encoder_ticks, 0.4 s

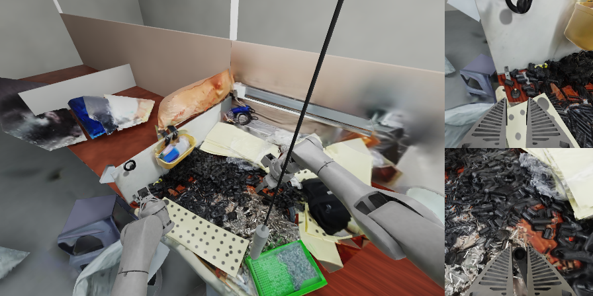R joints -18 -23 -33 -69 8 -64 34, 598 -167 83, 25 26 -93, 55 -83 -9, 27. L joints 66 -7 -4 -108 -24 40 43, 492 346 97, 54 42 -73, 61 -79 0, 40. Base. Camera 61 27 826, 75 -1 -66, 0 -100 1
1838,1787,1673,1262,2135,1318,2436,27,2797,1964,2003,816,1773,2502,2539,40,0,0,2048

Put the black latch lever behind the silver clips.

1844,1791,1600,1257,2080,1381,2410,15,2797,1965,2003,816,1773,2501,2540,41,0,0,2048
